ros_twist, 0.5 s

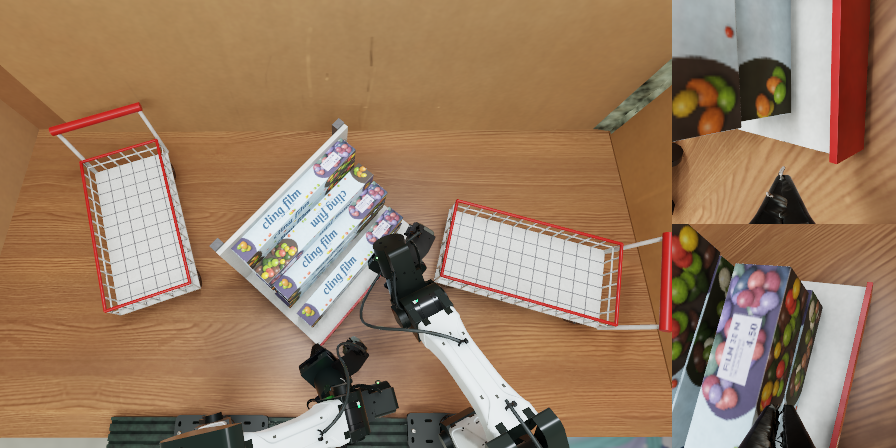R 376 -119 139, 64 1 -77, -41 -84 -36, 0. L 170 45 75, 65 29 -70, -50 -52 -69, 0. Camera 151 2 988, 32 0 -95, -1 -100 0

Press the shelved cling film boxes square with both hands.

right_twist: {linear: {x: 0.037, y: -0.044, z: -0.083}, angular: {x: 0.12, y: -0.09, z: 0.20}}
right_gripper: {position: 0.000}
left_twist: {linear: {x: 0.066, y: -0.055, z: -0.007}, angular: {x: 0.02, y: 0.06, z: 0.16}}
left_gripper: {position: 0.000}
